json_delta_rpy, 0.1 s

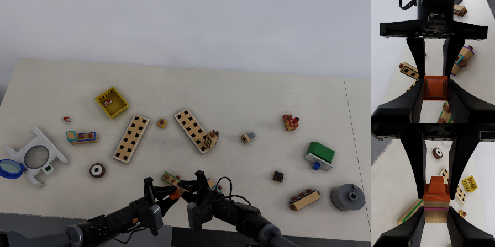R 197 -26 138, 33 79 -52, 71 15 69, 31. L 178 5 152, 49 -79 -38, -73 -13 -67, 31. Camera 71 -36 966, 39 2 -92, 6 -100 0

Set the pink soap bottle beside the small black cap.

{"right": {"rotation": {"roll": -0.1, "pitch": -0.1, "yaw": 0.1}, "grip": 0.00}, "left": {"position": {"x": -0.3, "y": -0.2, "z": 1.4}, "rotation": {"roll": -0.2, "pitch": -0.2, "yaw": 0.0}, "grip": 0.00}}
